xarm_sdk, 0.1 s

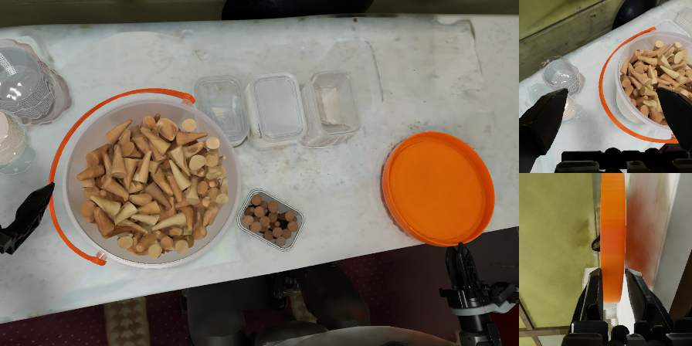R 133 -288 46, 99 12 -5, -5 0 -100, 21. L 232 346 279, 69 -38 -62, -47 -88 2, 82. Camera 153 199 704, 17 -21 -96, -4 -98 21
right.set_servo_cartesian([132.6, -288.5, 45.9, -93.1, 0.3, -83.3])
right.set_gripper_position(223)
left.set_servo_cartesian([232.4, 346.4, 278.8, 178.6, -51.9, -27.1])
left.set_gripper_position(850)

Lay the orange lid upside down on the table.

right.set_servo_cartesian([132.2, -287.6, 38.1, -93.6, 0.0, -82.8])
right.set_gripper_position(0)
left.set_servo_cartesian([232.4, 346.3, 279.0, 178.6, -51.9, -27.1])
